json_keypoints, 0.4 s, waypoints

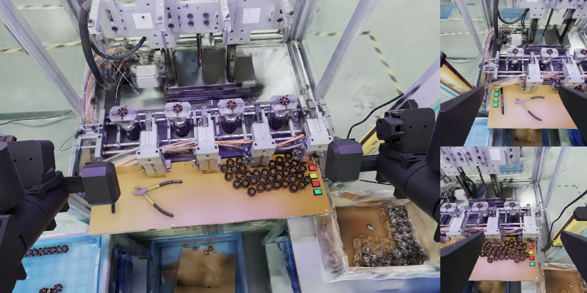R 356 -249 407, 78 2 -62, 1 -100 -2, 86. L 355 251 389, 75 0 -66, 1 -100 1, 86. Camera 149 22 832, 45 -5 -89, -9 -100 1
{"right": {"points": [261.9, -250.5, 481.4, 355.3, -195.9, 407.4, 356.0, -301.5, 405.7]}, "left": {"points": [264.9, 251.1, 467.5, 355.8, 198.2, 389.0, 355.0, 304.2, 388.3]}}

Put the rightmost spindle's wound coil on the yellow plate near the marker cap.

{"right": {"points": [288.5, -249.4, 476.1, 380.7, -194.7, 400.6, 381.6, -300.4, 399.1]}}
